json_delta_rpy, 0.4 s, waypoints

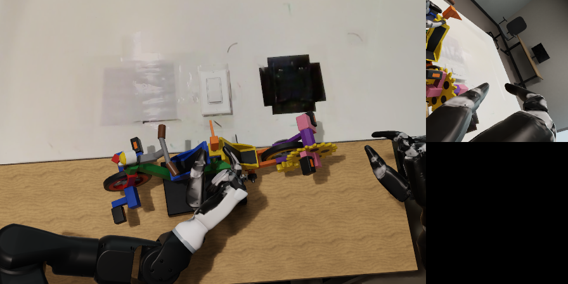R 408 -270 326, 72 68 -15, 49 -34 80, 19, tips 15 90 168, 13 127 188, 6 91 124, -8 97 116, -31 110 118. L 458 -24 220, 98 4 19, 4 -100 -1, 29, tips -12 96 163, -12 148 170, -3 110 116, 11 112 111, 35 114 109. Camera 139 15 1118, 35 -4 -94, -12 -99 0

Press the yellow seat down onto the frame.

{"right": {"position": {"x": 0.2, "y": -0.2, "z": -0.1}, "grip": 0.24, "thumb": {"thumb_x": 0.0, "thumb_y": 0.1, "thumb_z": 0.0}, "index": {"index_x": 0.0, "index_y": -0.6, "index_z": -0.2}}, "left": {"position": {"x": -17.4, "y": -1.6, "z": 0.3}, "rotation": {"roll": -0.8, "pitch": -0.9, "yaw": 0.0}, "grip": 0.39, "thumb": {"thumb_x": 0.1, "thumb_y": 0.6, "thumb_z": -0.1}, "index": {"index_x": 0.0, "index_y": -0.7, "index_z": -0.1}}}
